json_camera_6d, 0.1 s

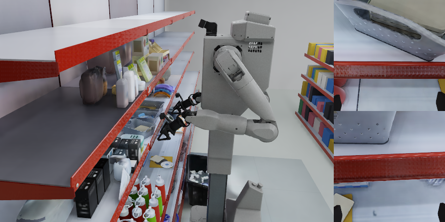R 51 -3 2185, -83 44 34, 20 -33 92, 89. L -37 144 1728, -76 54 35, 17 -36 92, 89. Camera 1073, 0 -94 -34
{"right": {"position": [0.051, -0.003, 2.185], "rotation": [-0.519, -0.834, -0.188, 0.196, -0.331, 0.923], "gripper": 0.089}, "left": {"position": [-0.037, 0.144, 1.728], "rotation": [-0.625, -0.758, -0.184, 0.165, -0.359, 0.919], "gripper": 0.089}}

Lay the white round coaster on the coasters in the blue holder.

{"right": {"position": [0.066, 0.017, 2.177], "rotation": [-0.638, -0.764, -0.101, 0.239, -0.320, 0.917], "gripper": 0.089}, "left": {"position": [-0.037, 0.144, 1.728], "rotation": [-0.625, -0.758, -0.184, 0.165, -0.359, 0.919], "gripper": 0.089}}
